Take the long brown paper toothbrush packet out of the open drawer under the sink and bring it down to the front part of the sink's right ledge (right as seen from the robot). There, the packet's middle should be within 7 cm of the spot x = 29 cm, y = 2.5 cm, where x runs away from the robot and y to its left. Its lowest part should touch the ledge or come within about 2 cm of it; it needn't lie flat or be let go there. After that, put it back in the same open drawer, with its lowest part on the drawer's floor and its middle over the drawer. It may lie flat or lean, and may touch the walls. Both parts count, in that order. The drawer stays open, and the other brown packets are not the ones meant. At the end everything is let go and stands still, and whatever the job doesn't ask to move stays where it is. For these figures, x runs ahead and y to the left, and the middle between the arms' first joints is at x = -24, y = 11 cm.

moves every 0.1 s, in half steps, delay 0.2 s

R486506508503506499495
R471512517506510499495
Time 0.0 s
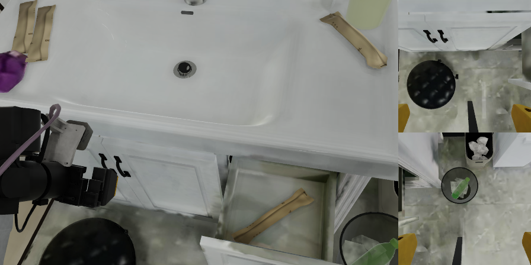C557 R602641285515587546596497473094 L429643324513588546597498476094

R448522527508520498492
R435522528511528497494
R422526534515540498492
R417532538518550497494
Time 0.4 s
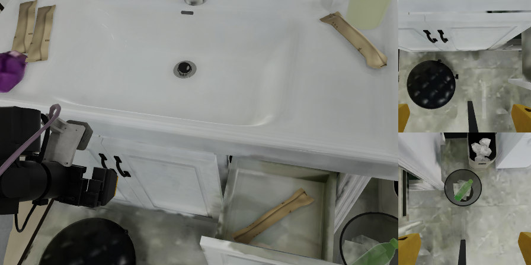C557 R595644290516587547596498471086 L429643324513588546597498476094

R413538542521558497492
R417538547524564496495
R418542555524568496492
R416546559526570495494
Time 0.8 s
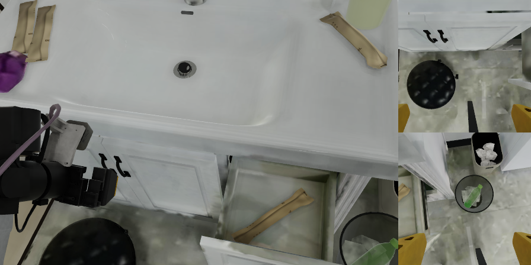C557 R576650298524583551591499459076 L429643324513588546597498476094

R414540559531568496492
R410526564538566495495
R408516565542564498494
R406520564543560499500
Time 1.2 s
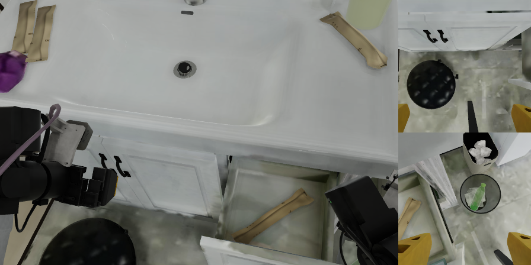C557 R558662307540579546577498436066 L429643324513588546597498476094

R403530565543556499500
R403536565543552499500
R413546561540544499500
R421556559538538500500
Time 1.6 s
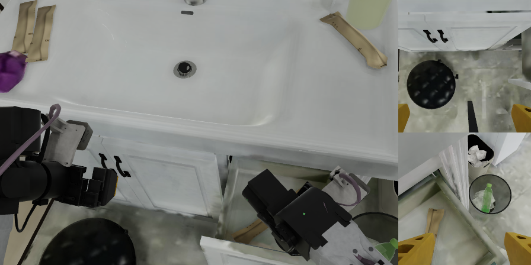C557 R541670316555572542558503419062 L429643324513588546597498476094

R444554548529528499500
R457554542522518499500
R473542528515510498500
R480530521511504497500
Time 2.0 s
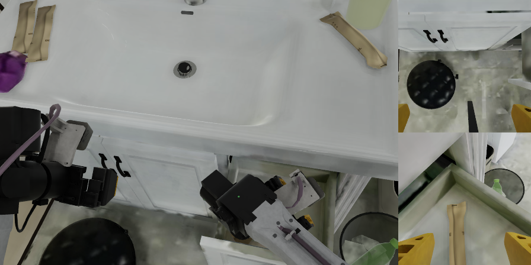C557 R529683325563567539543512410062 L429643324513588546597498476094

R487512513509502496500
R488500511508500495500
R489494510508498495500
R494494506506498494500
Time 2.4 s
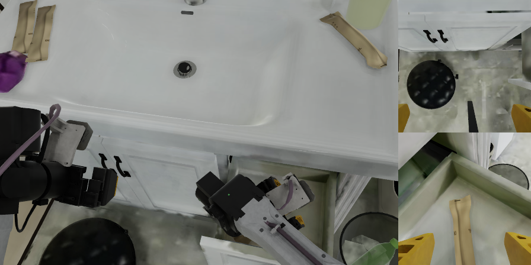C557 R527689327564567538539514409062 L429643324513588546597498476094

R495496504506496494500
R493496503505496496500
R495498504503498495500
R497500501
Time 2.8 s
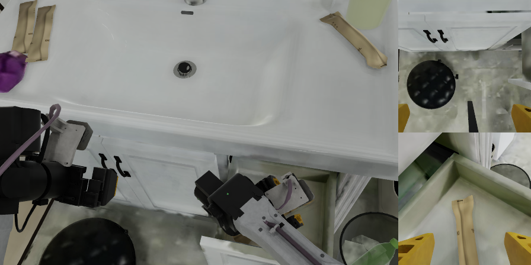C557 R526688328564566539539516409062 L429643324513588546597498476094

hold
hold
hold
hold
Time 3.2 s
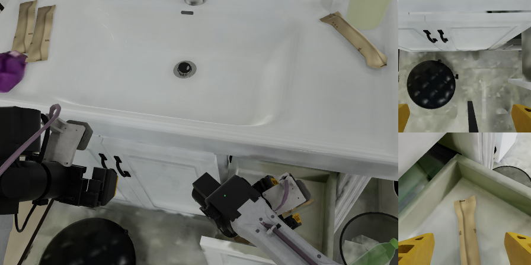C557 R526688328565564540540516410062 L429643324513588546597498476094

R499518502496498502500
R495536504492498502500
R495568508483494501500
R495594511471490501500
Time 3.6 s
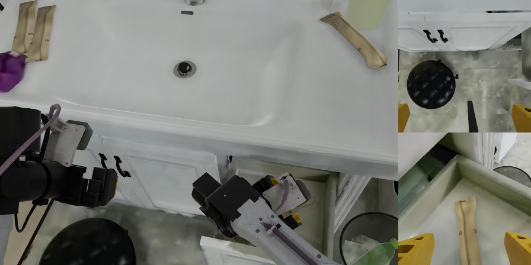C557 R525689328565564541540517410062 L429643324513588546597498476094

R502606513463488503500
R509606512457486501500
R516586512466490502500
R514568511476494504500
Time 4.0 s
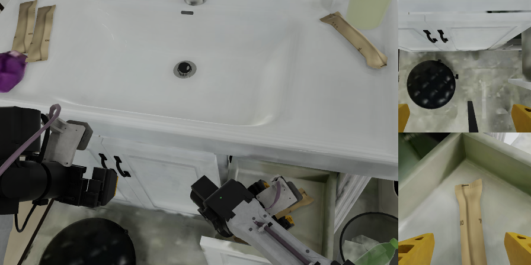C557 R523701330563568538544509411062 L429643324513588546597498476094

R510544506487496506500
R509536501491498504500
R514532497490498501500
R513526498492500502500
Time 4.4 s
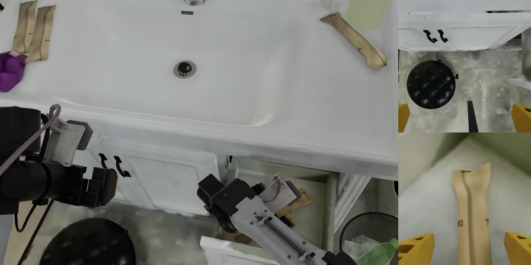C557 R524710332561571534547501412062 L429643324513588546597498476094

R515522498493500500495
R513518498493502500495
R515516498493502500495
R512514500493502503495
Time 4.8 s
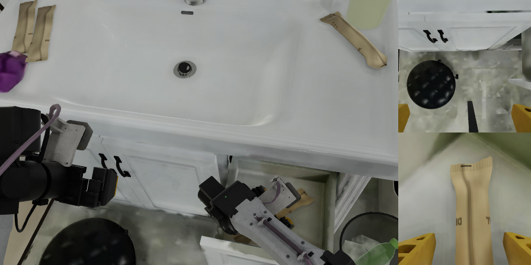C557 R524712332561572534548501412059 L429643324513588546597498476094

R512512500493502503495
R512512500493502503495
R512510500494500501495
R508508498496500500495
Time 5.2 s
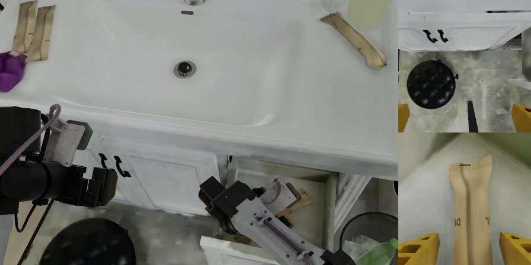C557 R524713332561572533547500412052 L429643324513588546597498476094

R505508496496500500495
R505508496494500501495
R503508495496500502495
R503508495496500502495
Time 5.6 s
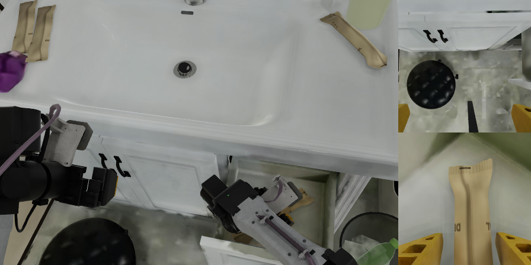C557 R525713333561572533548500412045 L429643324513588546597498476094

R504508493494502501495
R501508494493502503495
R499508494495502504495
R499508494495502504495
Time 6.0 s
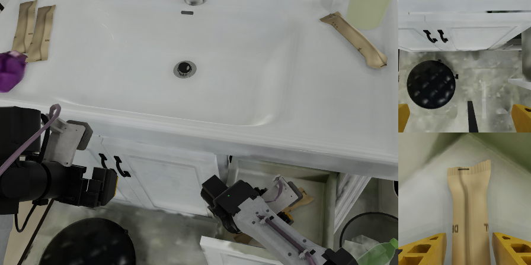C557 R525713333561571534548500412038 L429643324513588546597498476094

R499508494496502502495
R499508494496502502495
R499508494496500502495
R499508494496500502495
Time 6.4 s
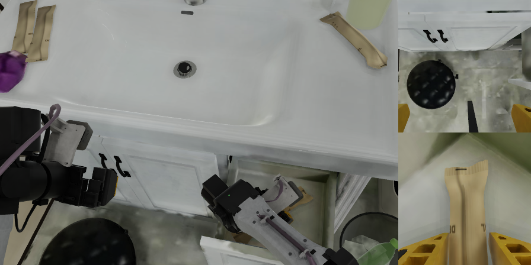C557 R525713333561572533548500412033 L429643324513588546597498476094

R499508494496500502495
R501492498497502501508
R503476502497504501500
R503462502506508506500
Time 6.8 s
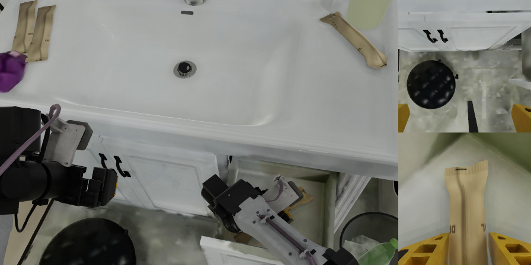C557 R525713333561572533548500412032 L429643324513588546597498476094

R496452510519510512500
R493446503523512512500
R494440499527512514500
R491440504525508513500
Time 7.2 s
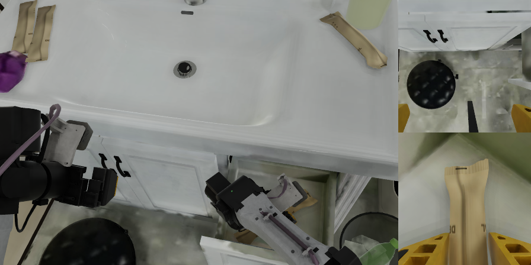C557 R528713331562573527545496411032 L429643324513588546597498476094

R489440510524506510500
R489440514521502508500
R489440514522502507500
R489440514520500505500
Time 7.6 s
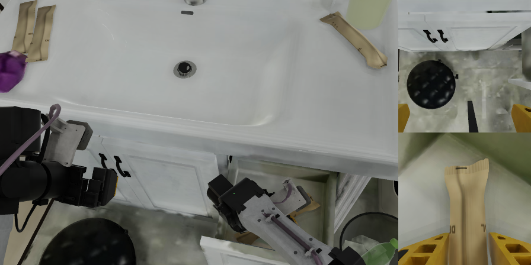C557 R528713330561575527541499409032 L429643324513588546597498476094

R488440516520500505500
R489444514518500504500
R494460513515500502500
R498478511510500499500
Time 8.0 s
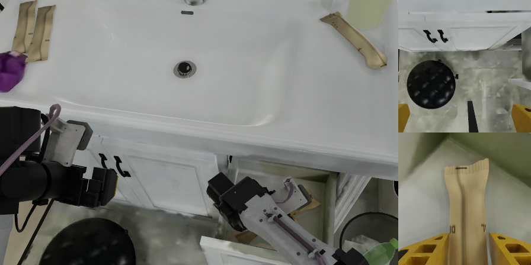C557 R528709330559575529540503409032 L429643324513588546597498476094

R500492504
hold
hold
hold
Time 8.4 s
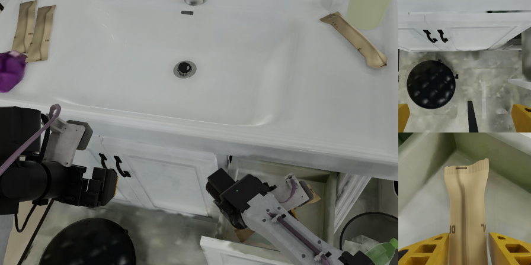C557 R528705332559574532540509409032 L429643324513588546597498476094

R496502500
R496502500
R496502500
R496502500
R496502500
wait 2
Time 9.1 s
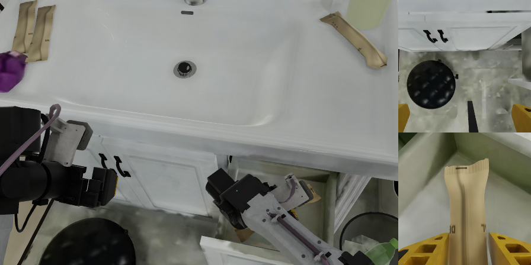C557 R528705332559574533540509409032 L429643324513588546597498476094

R500504500
R500504500
R500504500
R500504500
R501506498
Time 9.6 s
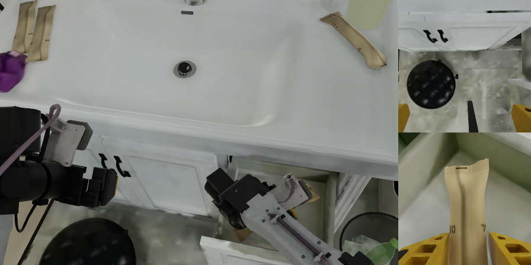C557 R527704332559574534540510409032 L429643324513588546597498476094

R501506498
R502496497505504503505
R503486492512506507500
R502460485519510514500
R502428478527512521500
R503384476532512525500
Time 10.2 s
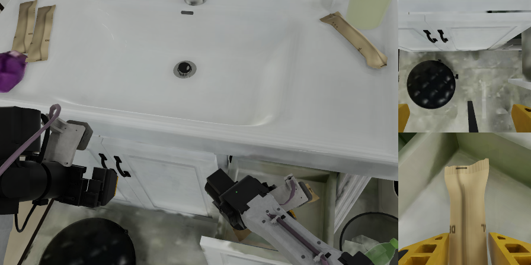C557 R527705332558574534538512408032 L429643324513588546597498476094

R508362472529510525500
R513360456522502521500
R515370441517496515500
R515382422510490506500
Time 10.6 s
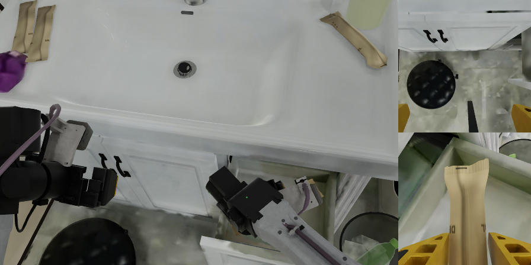C557 R527688329550574544531532410032 L429643324513588546597498476094

R512388416507486500500
R517384428508482491500
R522378443510480485500
R532370480511474479500
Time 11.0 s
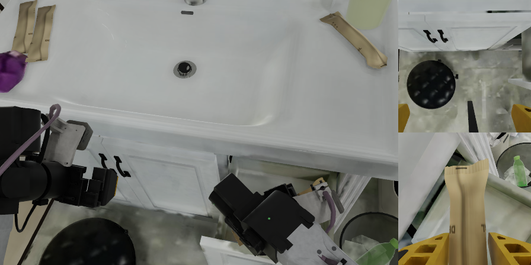C557 R528667317544573552535539415032 L429643324513588546597498476094

R535360512513468475500
R548368548512462470500
R560382570509458463500
R574402593507458459500
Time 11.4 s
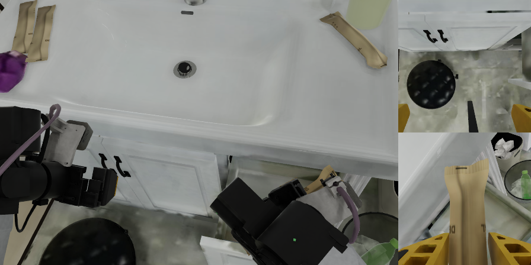C557 R529648314541567562548542423032 L429643324513588546597498476094

R574418598500456455500
R567432601496454453500
R558444607496450457500
R550470616494450456500
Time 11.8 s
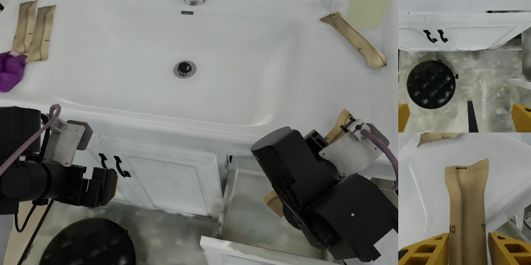C557 R539632331538555575565542437032 L429643324513588546597498476094

R542496625490448456500
R532524631489450458500
R528534633492450460500
R520542616495454466500
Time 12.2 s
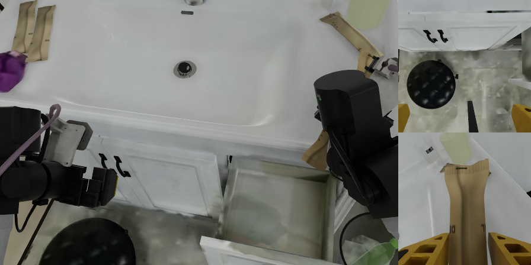C557 R550621349532544584581533452032 L429643324513588546597498476094

R514544598497460470500
R506544574498466477500
R502540558499472483500
R501538543498478487500
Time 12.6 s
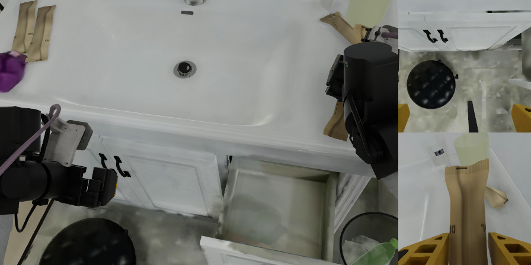C557 R555626367524539589592521466032 L429643324513588546597498476094

R503546537496482488500
R503556533492486490500
R504562531489488491500
R503556525490490494500
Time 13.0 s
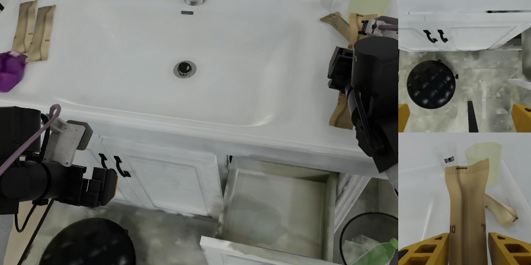C557 R555625372519533592595517475032 L429643324513588546597498476094

R503550518490492496500
R502544515490494496500
R503542514492494497500
R503540514492494497500
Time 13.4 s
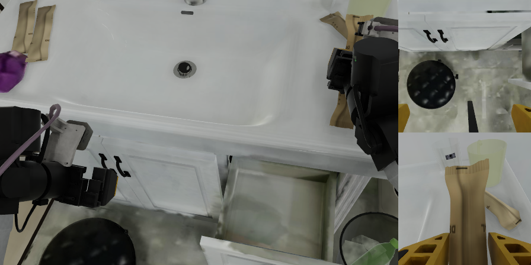C557 R555627374517534593596515476032 L429643324513588546597498476094

R503542514492494497500
R503534511492496497500
R502524508494498499500
R500512504
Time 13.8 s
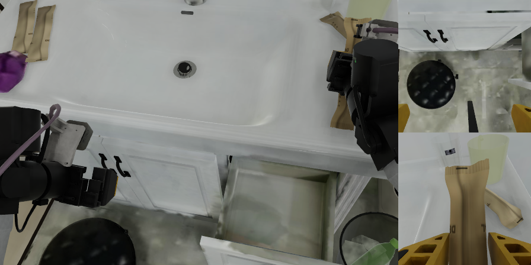C557 R556630375516535592596514477032 L429643324513588546597498476094

hold
R501494498
R502494497
R501492498
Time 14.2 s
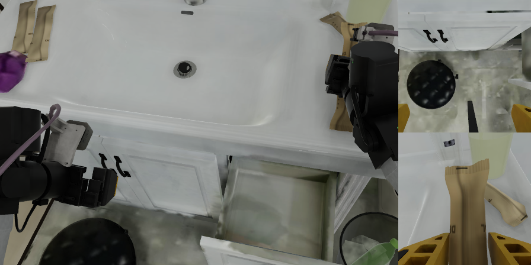C557 R556633376516537591597513478032 L429643324513588546597498476094

R503492499
R503490499
R501490498
R501490498
R500492500
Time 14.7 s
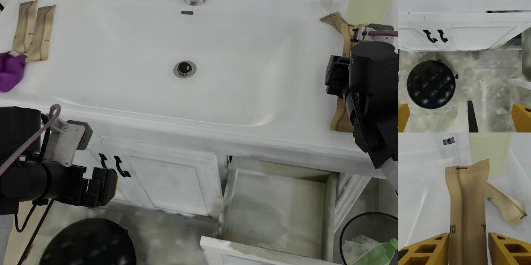C557 R556634376516538591597513478032 L429643324513588546597498476094

R500494500
R500494500
hold
hold
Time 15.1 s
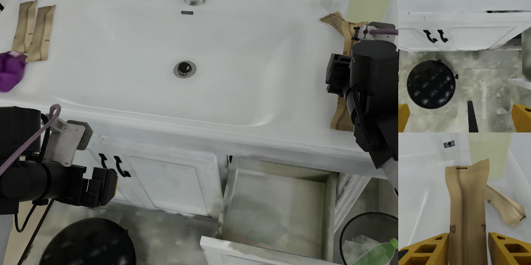C557 R556633376516537591597513478032 L429643324513588546597498476094

R502508501
R501514503
R501520503
R502528501
R503524499
R504512498
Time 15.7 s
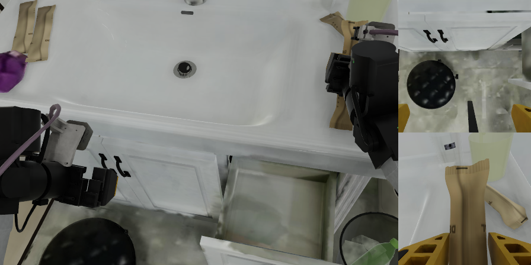C557 R556633376516536592597514478032 L429643324513588546597498476094

R502508497
R502508497
R502508497
R502508497
R503506495
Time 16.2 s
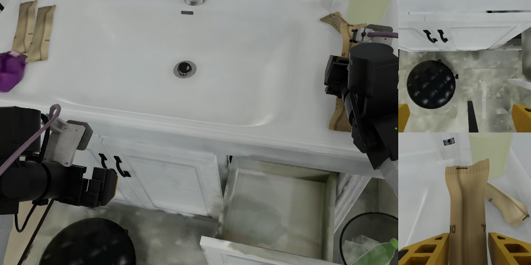C557 R556635377516537592597513478032 L429643324513588546597498476094

R503502495
R503496495
R501490494
R501490494
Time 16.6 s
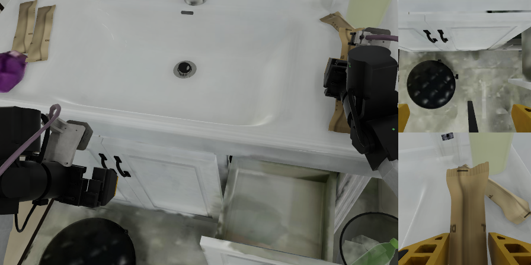C557 R556637377516538591597513478032 L429643324513588546597498476094

R503490495
R502490497
R502490497
R502490497
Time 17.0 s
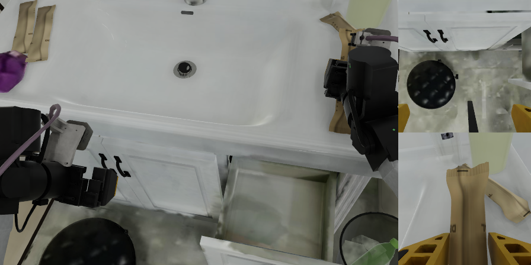C557 R556637376516538591597513478032 L429643324513588546597498476094

R501490498
R501490498
R501492498
R500492500
R500494500
R500494500
R500496500
R500494500
R500496500
R500494500
R494484487498502503500
R489474472497506505500
R480458452496512510500
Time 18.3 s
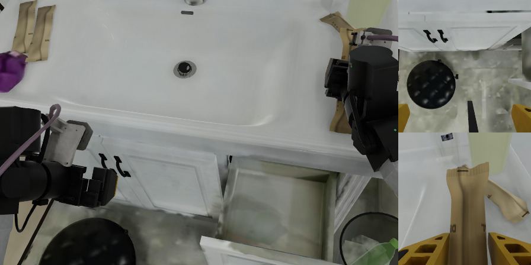C557 R556637376516539591597513478032 L429643324513588546597498476094

R471444437498516515500
R451442413499522521500
R440448396500526523500
R440468385500532526500
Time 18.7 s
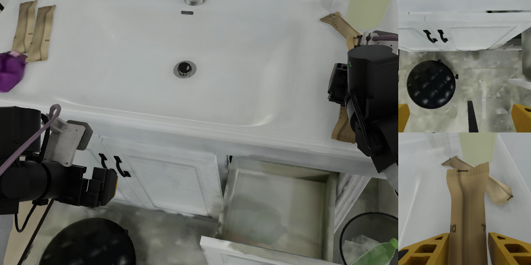C557 R556633368521546586595513470032 L429643324513588546597498476094

R444486382500538526500
R447516380499542525500
R447540385499544525500
R447560389499546525500
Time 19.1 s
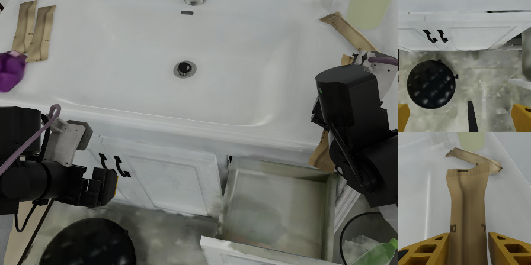C557 R545625347526551582588522458032 L429643324513588546597498476094

R447564392499548525500
R450570396502550527500
R450574403507550530500
R452596423506550532500
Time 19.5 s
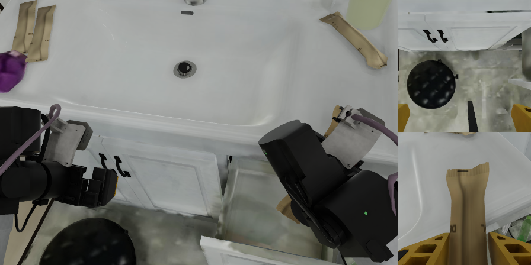C557 R536633326536559572576526441032 L429643324513588546597498476094

R455612439506550532500
R465632476503548530500
R469652504497544524500
R474666538492536516500
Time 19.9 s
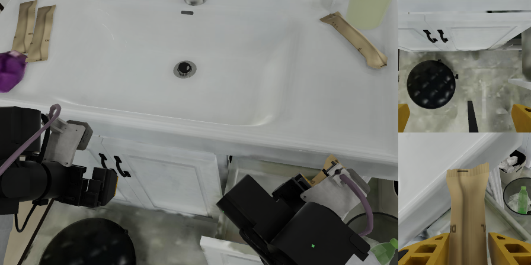C557 R530644313542565564557536426032 L429643324513588546597498476094

R478676557485528509500
R492674566481524500500
R499670566480520495500
R497672557480512487500
